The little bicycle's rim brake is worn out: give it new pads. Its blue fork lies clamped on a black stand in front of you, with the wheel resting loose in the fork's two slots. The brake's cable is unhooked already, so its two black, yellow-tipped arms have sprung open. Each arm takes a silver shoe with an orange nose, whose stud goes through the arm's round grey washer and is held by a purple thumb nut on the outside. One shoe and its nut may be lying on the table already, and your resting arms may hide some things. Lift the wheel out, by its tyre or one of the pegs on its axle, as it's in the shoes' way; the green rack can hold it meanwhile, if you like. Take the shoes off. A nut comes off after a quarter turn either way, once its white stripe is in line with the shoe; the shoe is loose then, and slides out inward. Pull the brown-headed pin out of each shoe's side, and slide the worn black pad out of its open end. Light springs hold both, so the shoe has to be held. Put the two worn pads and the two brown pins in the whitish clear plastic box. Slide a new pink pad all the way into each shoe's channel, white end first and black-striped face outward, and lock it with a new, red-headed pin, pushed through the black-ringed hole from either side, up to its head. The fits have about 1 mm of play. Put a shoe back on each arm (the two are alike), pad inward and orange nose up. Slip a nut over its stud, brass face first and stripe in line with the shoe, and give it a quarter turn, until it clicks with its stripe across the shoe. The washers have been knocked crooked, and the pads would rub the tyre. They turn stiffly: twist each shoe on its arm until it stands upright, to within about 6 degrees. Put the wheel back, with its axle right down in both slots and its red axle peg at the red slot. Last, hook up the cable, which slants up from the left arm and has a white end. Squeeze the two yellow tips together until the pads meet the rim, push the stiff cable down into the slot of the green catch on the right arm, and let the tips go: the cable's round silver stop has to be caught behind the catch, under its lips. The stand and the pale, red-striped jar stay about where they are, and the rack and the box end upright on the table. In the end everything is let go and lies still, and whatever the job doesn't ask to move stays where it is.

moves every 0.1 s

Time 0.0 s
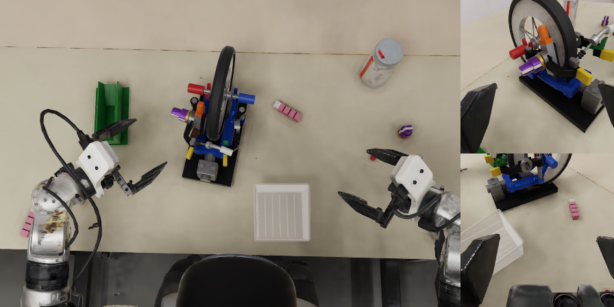C576 R550699298424543548556507583082e578686231 L468702310576525560560509420082e434698238

L503491502499493496463
L507481504498487491463
L511474503497483488478
L511473504497482488500
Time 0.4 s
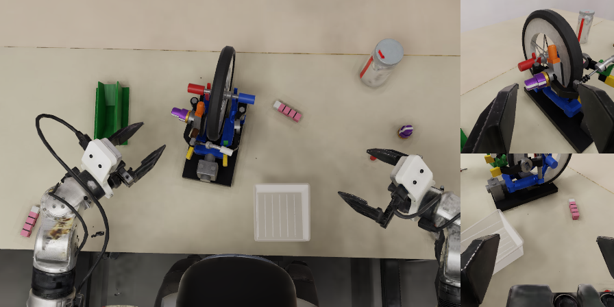C576 R550699298424543548556507583082e578686231 L471696312567519571573501431047e436700237

L512475503495482489500
L514477504494483490500
L518481504492483492500
L521486505489483493500
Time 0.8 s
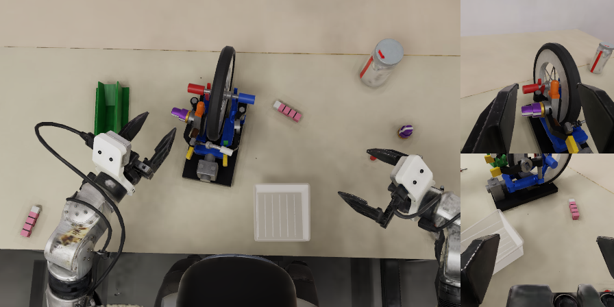C576 R550699298424543548556507583082e578686231 L475686315551515585586486451047e442703244

L527492505487484497500
L531498505485485501500e523495549
L532507504486488508500e514490536
L530515504487491509500
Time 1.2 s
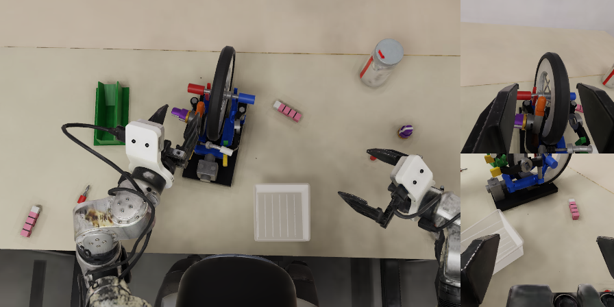C576 R550699298424543548556507583082e578686231 L484683318532527591595483472047e452703260

L527515504491493509500
L520516504495495509500
L514515503498497509500
L507513503500497508500
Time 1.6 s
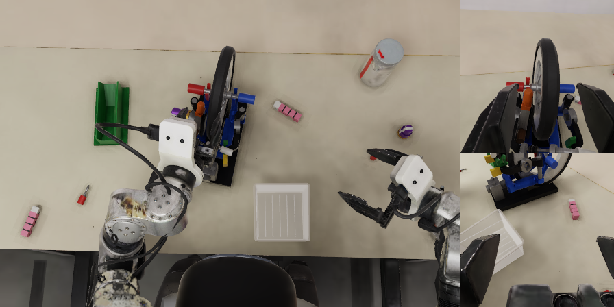C576 R550699298424543548556507583082e578686231 L490687319524535591597490479047e457703264

L506511503501498507500
L507509502501499506500
L507508502501499506500
L507508502501499506500
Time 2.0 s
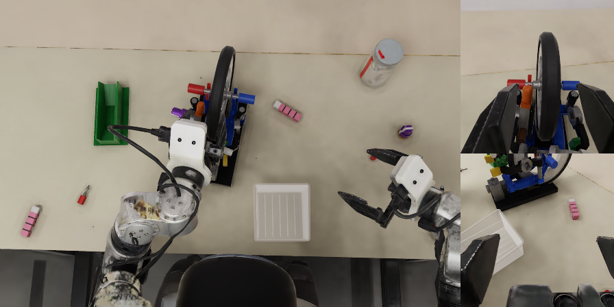C576 R550699298424543548556507583082e578686231 L492690320519535592598497481047e459704263

L507508502501499506500
L505505501501499504500
L504502500
L503501500
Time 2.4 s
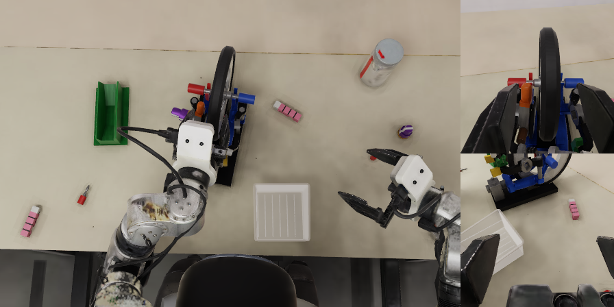C576 R550699298424543548556507583082e578686231 L493692320516535592598501482047e460704262

L503500500
L503500500
L503500500
L502500500
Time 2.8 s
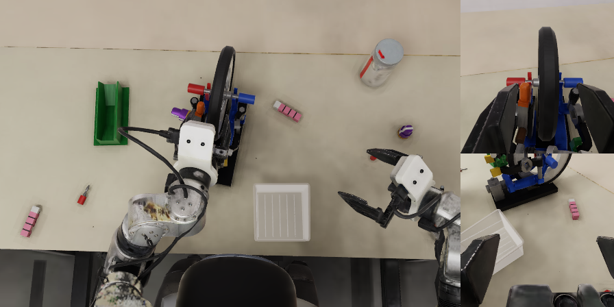C576 R550699298424543548556507583082e578686231 L493692320516535592598501482047e460704262

hold
hold
hold
L502502507
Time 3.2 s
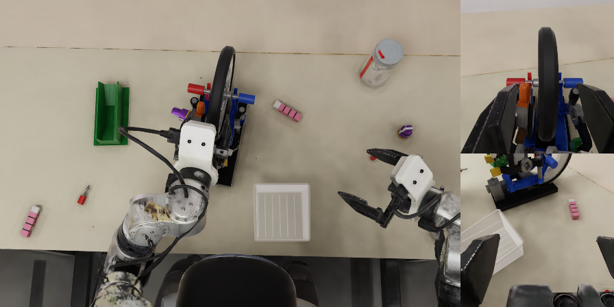C576 R550699298424543548556507583082e578686231 L493692320517535592598501482047e460704263

L503505515500500499500
L503507520
L502508521499500499500
L501506518
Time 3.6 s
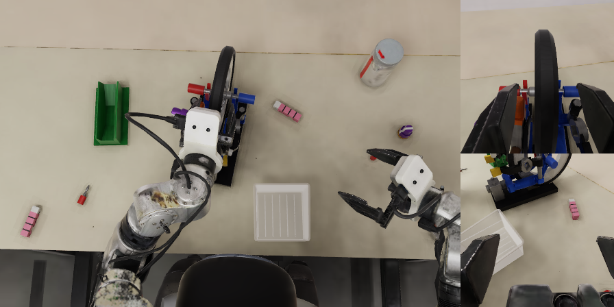C576 R550699298424543548556507583082e578686231 L495695326518536592598500481047e460703264

L501505515500499499500
L500504511
L499502508
L499500505
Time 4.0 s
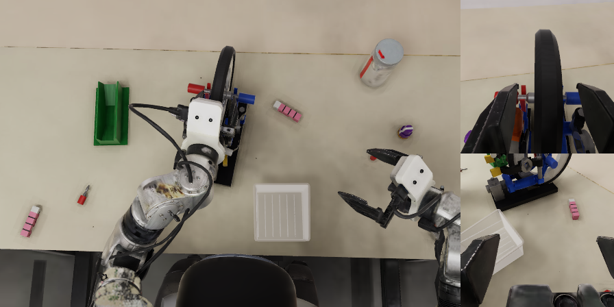C576 R550699298424543548556507583082e578686231 L496697330518536591598499481047e459703265

L499499503
L499498501
L498498501
L498497501501500500460
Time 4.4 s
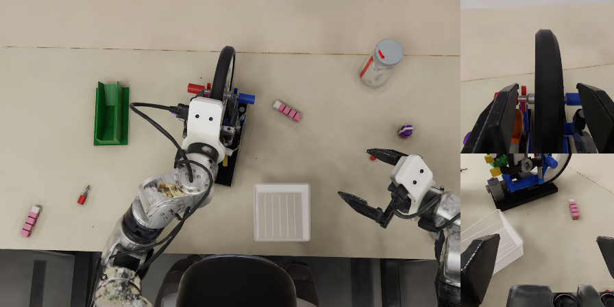C576 R550699298424543548556507583082e578686231 L496697330517536591598499482039e459703265

L499497501501500500460
L499498500501500500468
L499498500500500499480
L499498500500500499480
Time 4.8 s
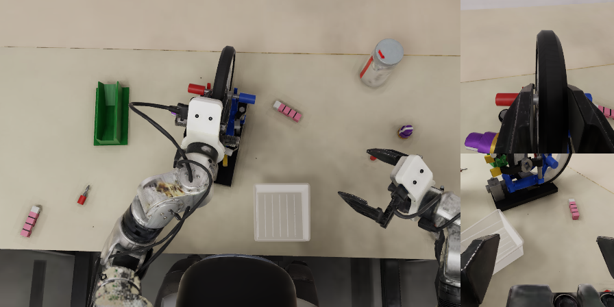C576 R550699298424543548556507583082e578686231 L496697330517536592598499482020e459702265

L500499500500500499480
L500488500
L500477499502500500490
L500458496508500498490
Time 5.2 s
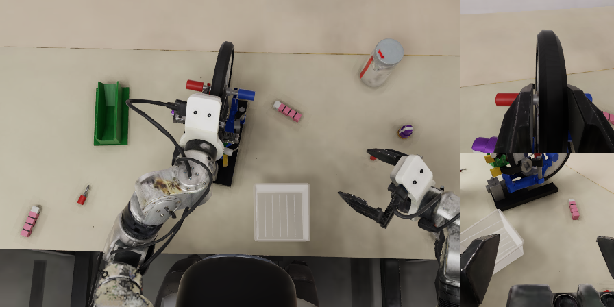C576 R550699298424543548556507583082e578686231 L495691330517534592598500482020e460701268

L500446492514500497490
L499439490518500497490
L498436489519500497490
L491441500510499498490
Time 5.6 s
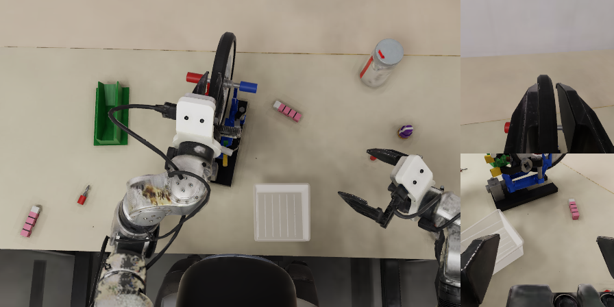C576 R550699298424543548556507583082e578686231 L494668328517512598599499483006e463694274

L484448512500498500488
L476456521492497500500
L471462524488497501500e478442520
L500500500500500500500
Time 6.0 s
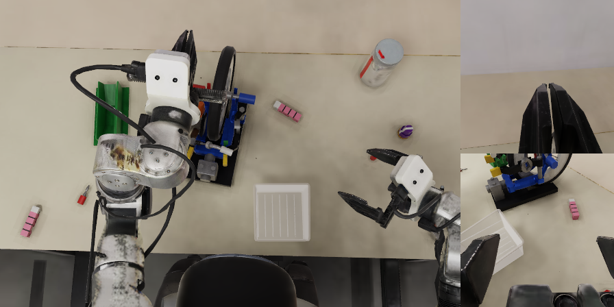C576 R550699298424543548556507583082e578686231 L486650334512513598599499488000e462678284

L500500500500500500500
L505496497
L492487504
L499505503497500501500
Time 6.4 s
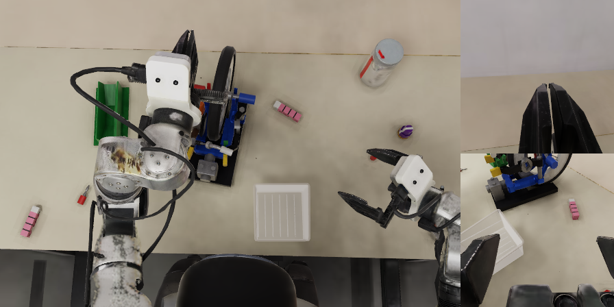C576 R550699298424543548556507583082e578686231 L488648333513510599599499487000e461678284

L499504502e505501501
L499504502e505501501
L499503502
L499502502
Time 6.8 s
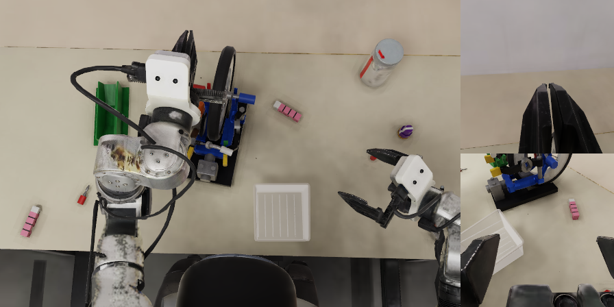C576 R550699298424543548556507583082e578686231 L487649333513512598599499487000e462678284

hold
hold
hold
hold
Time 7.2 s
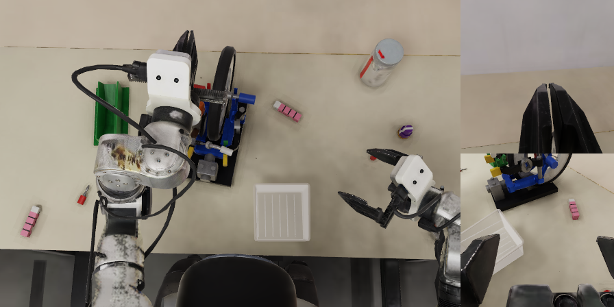C576 R550699298424543548556507583082e578686231 L487650333513513598599500487000e462678284

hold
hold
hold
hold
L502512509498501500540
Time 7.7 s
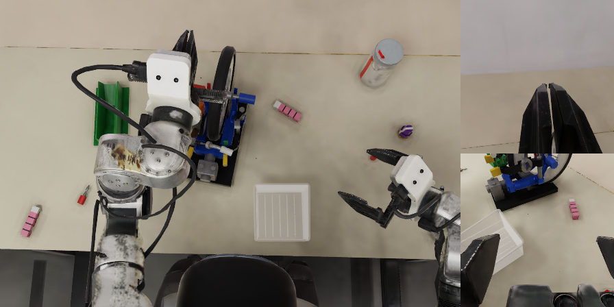C576 R550699298424543548556507583082e578686231 L488650334514513598599500486005e462679284

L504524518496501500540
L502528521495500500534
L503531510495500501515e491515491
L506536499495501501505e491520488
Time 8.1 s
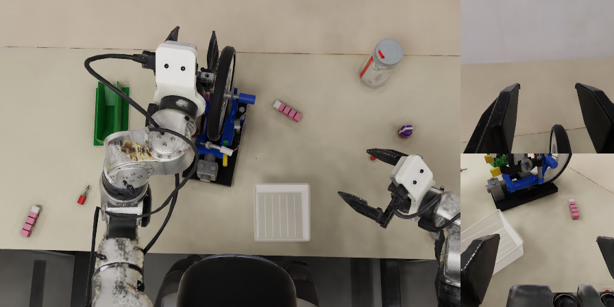C576 R550699298424543548556507583082e578686231 L489661339514520597599499486045e461684281

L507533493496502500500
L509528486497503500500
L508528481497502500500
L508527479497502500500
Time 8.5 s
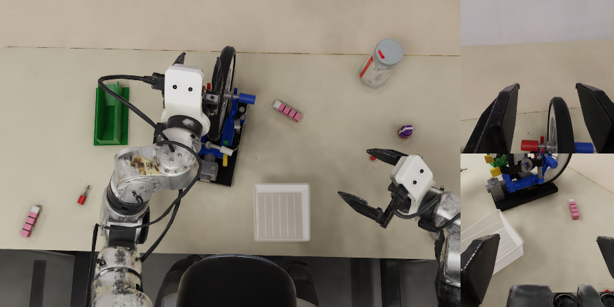C576 R550699298424543548556507583082e578686231 L490674334515526595599499485045e460692276

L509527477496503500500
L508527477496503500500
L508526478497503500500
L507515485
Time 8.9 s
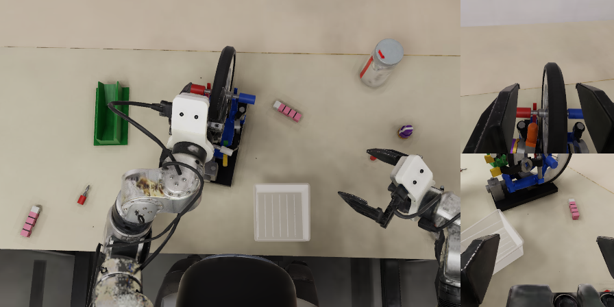C576 R550699298424543548556507583082e578686231 L492684327517532593599498483045e460699270

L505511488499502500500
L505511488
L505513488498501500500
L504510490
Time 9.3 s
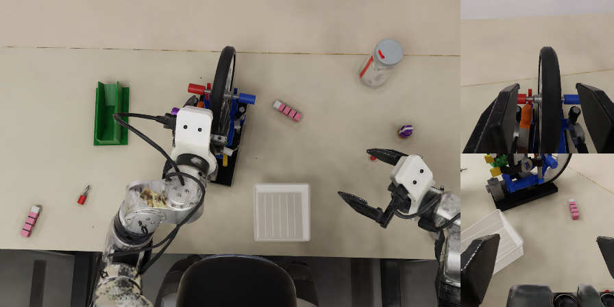C576 R550699298424543548556507583082e578686231 L493688324518534592598498482045e459702267

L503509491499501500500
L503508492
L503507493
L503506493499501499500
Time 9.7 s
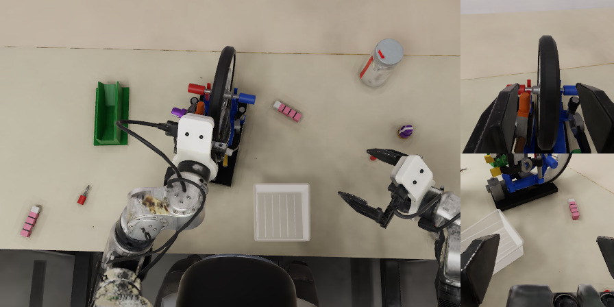C576 R550699298424543548556507583082e578686231 L493691322518535592598499482045e459703264

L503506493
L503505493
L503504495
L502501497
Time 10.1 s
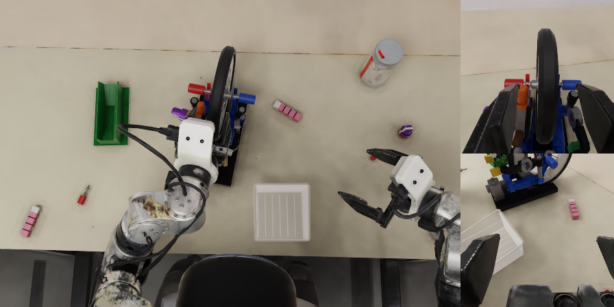C576 R550699298424543548556507583082e578686231 L493692321518535592598498482045e459704263

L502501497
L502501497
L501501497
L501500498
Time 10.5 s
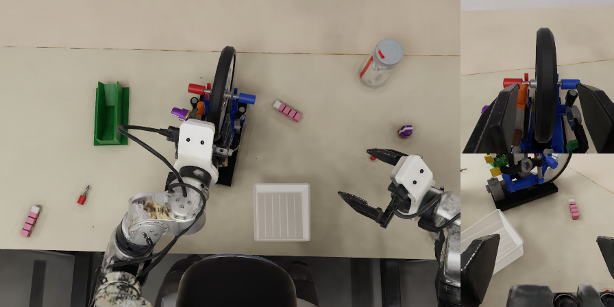C576 R550699298424543548556507583082e578686231 L494692320518535592598498481045e459704262

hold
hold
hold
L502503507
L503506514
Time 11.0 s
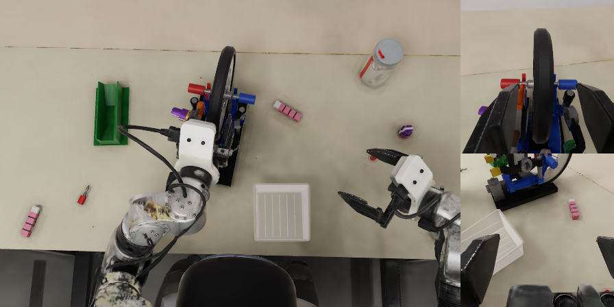C576 R550699298424543548556507583082e578686231 L495692321520535592598497480045e459704263

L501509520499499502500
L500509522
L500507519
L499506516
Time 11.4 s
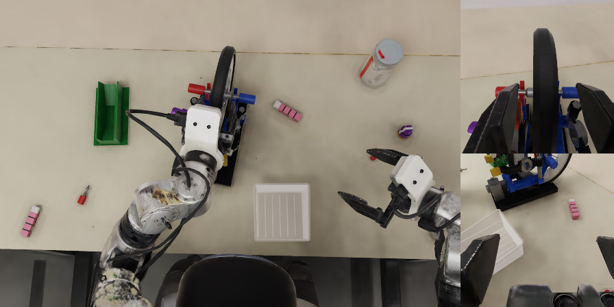C576 R550699298424543548556507583082e578686231 L496696327519536591598498480045e459703264

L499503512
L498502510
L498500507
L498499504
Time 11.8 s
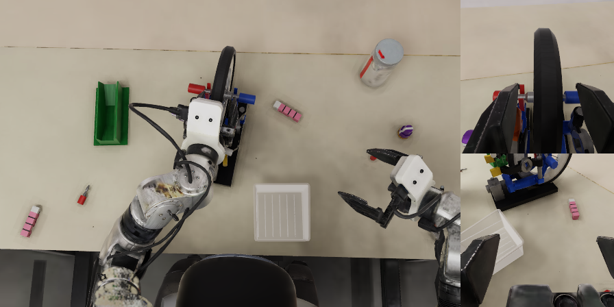C576 R550699298424543548556507583082e578686231 L496697330519537591598498480045e459702265

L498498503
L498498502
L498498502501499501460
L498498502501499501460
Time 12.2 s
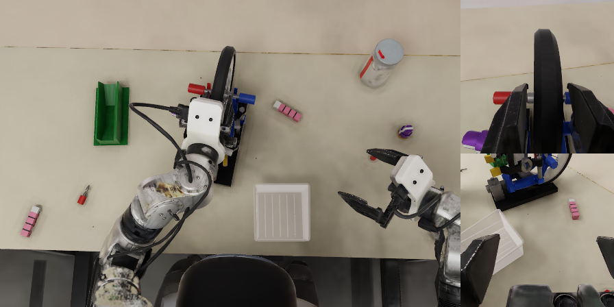C576 R550699298424543548556507583082e578686231 L496697330518536591598499481026e459702265

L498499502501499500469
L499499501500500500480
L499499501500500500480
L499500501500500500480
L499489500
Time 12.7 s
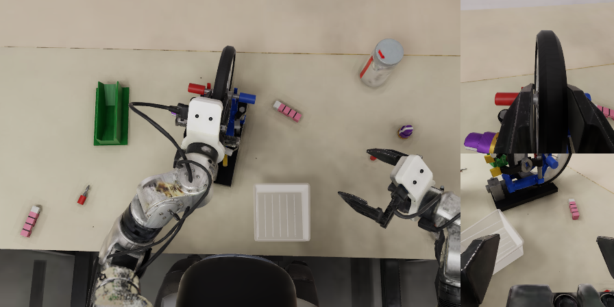C576 R550699298424543548556507583082e578686231 L496696330518536591598500481020e459702266

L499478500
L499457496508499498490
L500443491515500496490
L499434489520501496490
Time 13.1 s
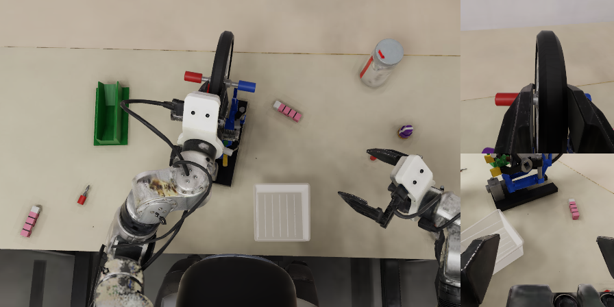C576 R550699298424543548556507583082e578686231 L495682329517526595598500482020e461698271

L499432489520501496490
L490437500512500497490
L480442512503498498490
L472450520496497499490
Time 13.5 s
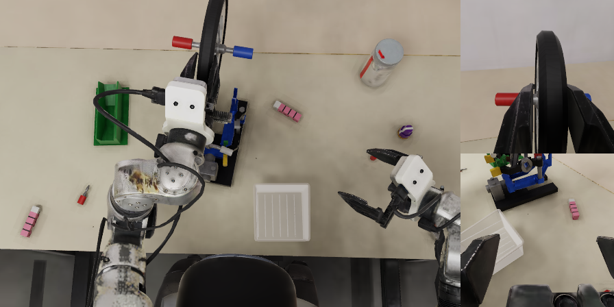C576 R550699298424543548556507583082e578686231 L491657331516510598599499484020e461687280

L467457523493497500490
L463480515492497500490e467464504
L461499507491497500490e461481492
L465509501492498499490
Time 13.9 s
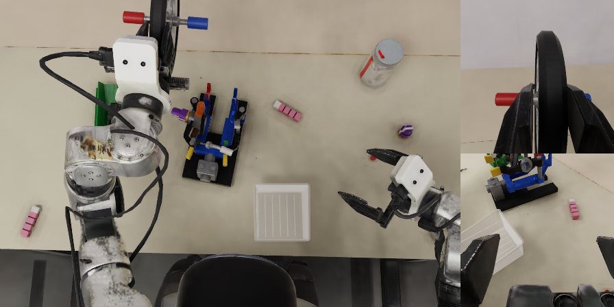C576 R550699298424543548556507583082e578686231 L476650337509519598600500491020e451676282

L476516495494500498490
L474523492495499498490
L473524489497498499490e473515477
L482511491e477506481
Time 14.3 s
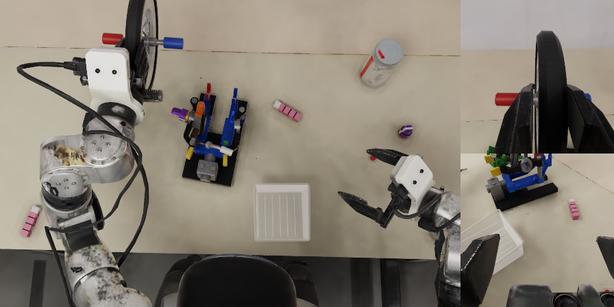C576 R550699298424543548556507583082e578686231 L466660335506527596600499494020e443680276

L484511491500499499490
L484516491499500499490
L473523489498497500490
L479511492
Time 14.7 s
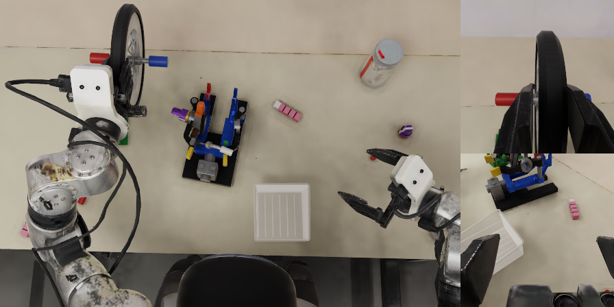C576 R550699298424543548556507583082e578686231 L460669331506532595600498495020e438684269

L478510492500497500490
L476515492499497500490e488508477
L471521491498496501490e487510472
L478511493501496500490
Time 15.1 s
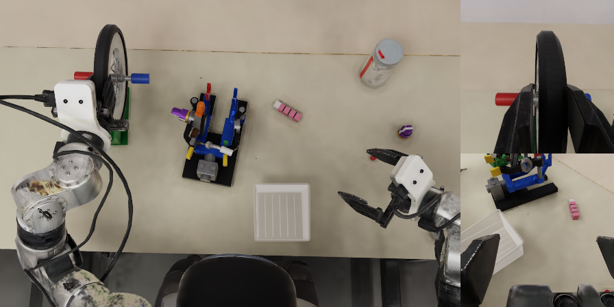C576 R550699298424543548556507583082e578686231 L452677329503536593600499498020e435688261

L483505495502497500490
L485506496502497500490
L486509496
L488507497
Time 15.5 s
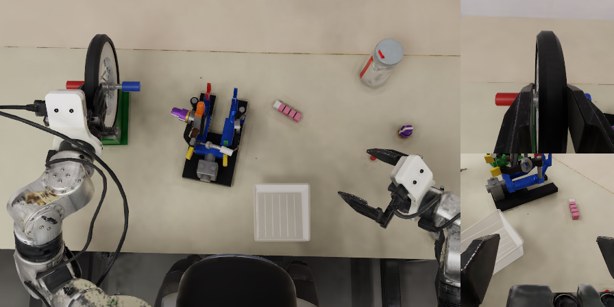C576 R550699298424543548556507583082e578686231 L448682327501537593600499499020e434691257

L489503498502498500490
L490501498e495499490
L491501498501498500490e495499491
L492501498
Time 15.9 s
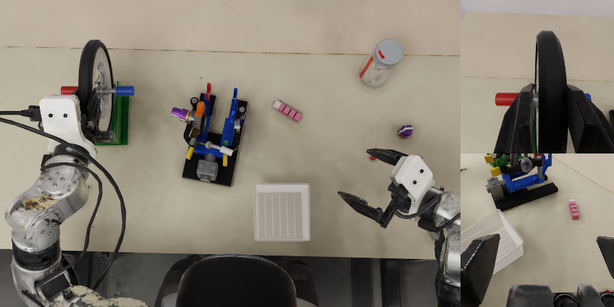C576 R550699298424543548556507583082e578686231 L445685326500537593600498500020e433692253

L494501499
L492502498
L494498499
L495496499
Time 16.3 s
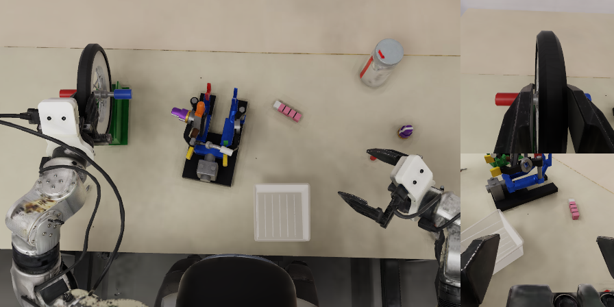C576 R550699298424543548556507583082e578686231 L444687326500538592600498500020e433693251

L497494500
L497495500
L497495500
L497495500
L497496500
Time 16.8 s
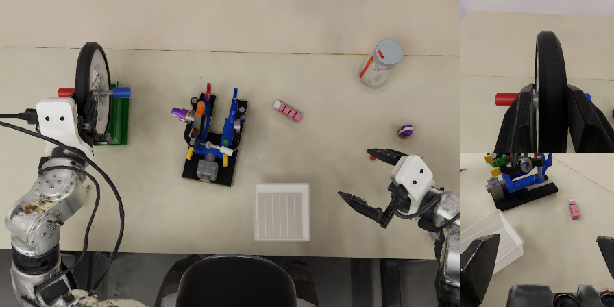C576 R550699298424543548556507583082e578686231 L444686326500537593600498501020e432693251

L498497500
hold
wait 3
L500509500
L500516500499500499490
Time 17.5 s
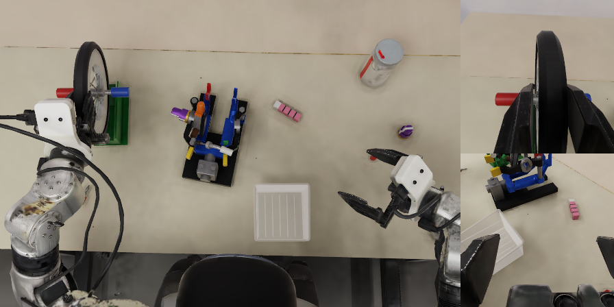C576 R550699298424543548556507583082e578686231 L443687326499536593600498502020e433693250

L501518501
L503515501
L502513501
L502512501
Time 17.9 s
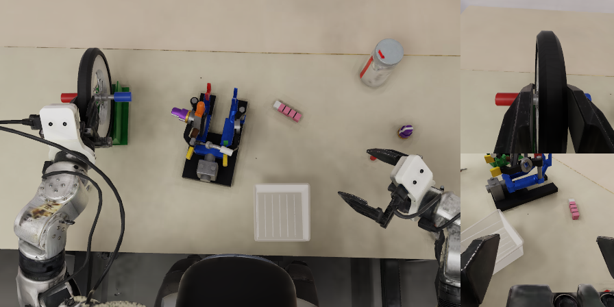C576 R550699298424543548556507583082e578686231 L443692326499537593600497502020e434695247

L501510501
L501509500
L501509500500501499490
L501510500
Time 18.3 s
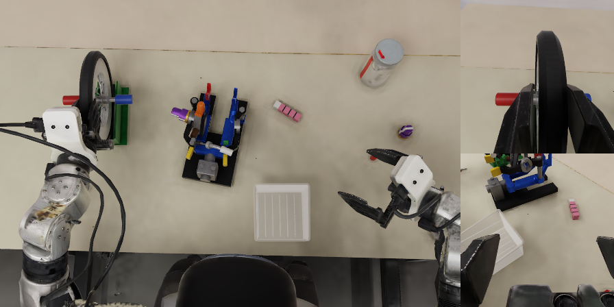C576 R550699298424543548556507583082e578686231 L443695326500536593600498501020e434696246

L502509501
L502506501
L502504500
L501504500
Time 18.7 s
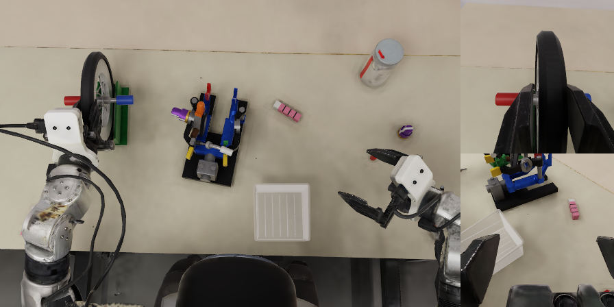C576 R550699298424543548556507583082e578686231 L443696326500536593600497501020e434697245

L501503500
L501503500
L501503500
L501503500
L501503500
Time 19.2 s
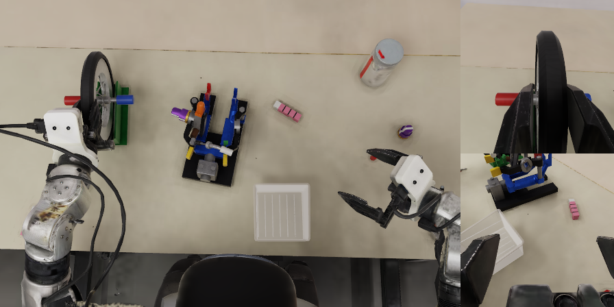C576 R550699298424543548556507583082e578686231 L443696326500536593600497501020e434697245

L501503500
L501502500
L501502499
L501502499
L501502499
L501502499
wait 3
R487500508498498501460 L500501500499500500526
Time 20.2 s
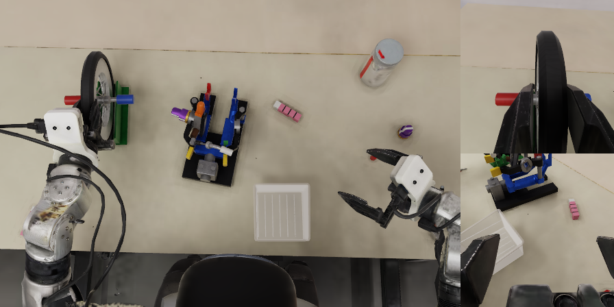C576 R549699298423543547555507583074e578686233 L443696326500536593600497501022e434697245

R474499516495496502460 L500501500499500500526
R467500519493494502461 L500500500500500500521
R467503517491494502480 L500493491501500500488
R466504518491495502492 L500490481501499500485
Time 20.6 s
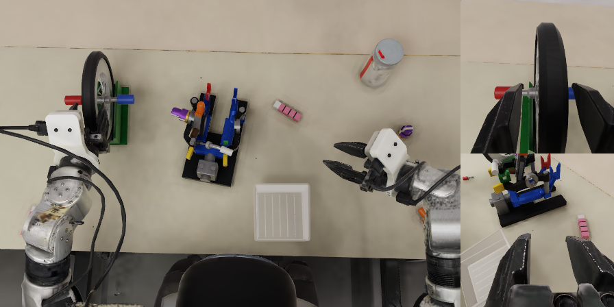C576 R539697306419544540549512586029e577686244 L443697324500538593600497501035e434697244

R466504518491495503500 L501487476502500500491
R465505517491495503500 L500479480504502503500
R465505517491495502500 L497474485505503506500
R466504517492495501500 L496471488505503508500
